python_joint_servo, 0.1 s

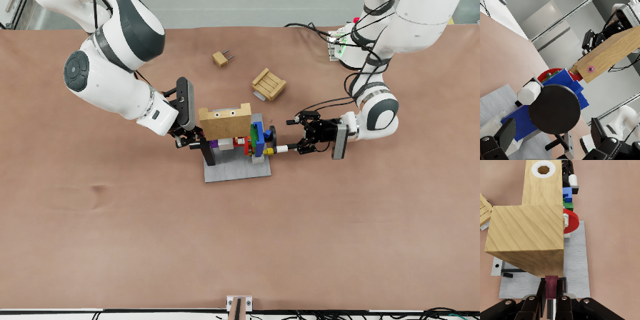R joints 21 13 12 -110 30 129 -80, 498 -106 266, -10 45 -89, 99 11 -5, 16. L joints -27 29 14 -135 -111 91 105, 461 165 169, 11 -99 0, -56 -6 83, 89. Camera 827 30 932, -34 -2 -94, 0 100 -2
right.servo_j([0.366, 0.224, 0.208, -1.913, 0.516, 2.243, -1.392])
right.gripper.move(0.016)
left.servo_j([-0.475, 0.499, 0.236, -2.348, -1.934, 1.597, 1.840])
left.gripper.move(0.089)

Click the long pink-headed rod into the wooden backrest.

right.servo_j([0.370, 0.228, 0.215, -1.909, 0.512, 2.254, -1.381])
right.gripper.move(0.000)
